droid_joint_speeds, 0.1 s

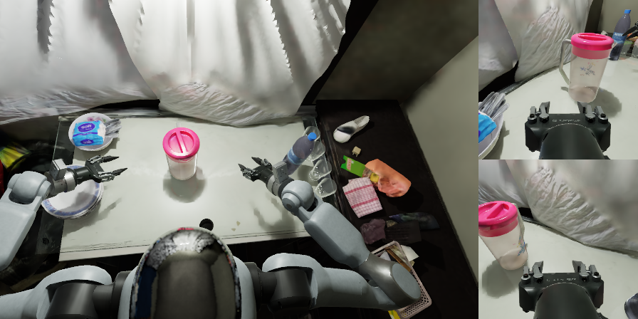R joints -84 17 32 134 78 -38 16, 439 -213 217, 69 37 -62, 45 -89 -2, 60. L joints 91 -23 -40 -103 -46 15 44, 459 261 163, 51 -71 -49, -80 -60 3, 58. Camera 7 -6 1165, 41 -17 -89, -7 -99 15

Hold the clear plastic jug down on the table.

[0.64, 0.01, -0.55, -0.02, 0.13, 0.03, 0.08, 0.44, -0.34, -0.03, 0.28, 0.11, 0.04, -0.05, 0.03, 0.46]
